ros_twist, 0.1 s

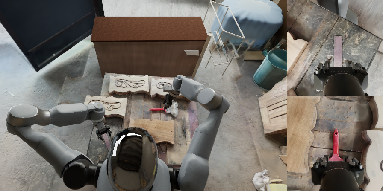R 574 -172 56, -3 24 -97, 100 10 0, 45. L 291 225 53, -18 -11 -98, -50 87 0, 49. Camera -118 -22 1235, 55 1 -83, 6 -100 3

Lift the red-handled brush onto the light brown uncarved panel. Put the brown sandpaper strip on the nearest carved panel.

right_twist: {linear: {x: -0.004, y: 0.000, z: -0.003}, angular: {x: 0.00, y: 0.00, z: 0.00}}
right_gripper: {position: 0.047}
left_twist: {linear: {x: 0.000, y: 0.000, z: 0.000}, angular: {x: 0.00, y: 0.00, z: 0.00}}
left_gripper: {position: 0.048}
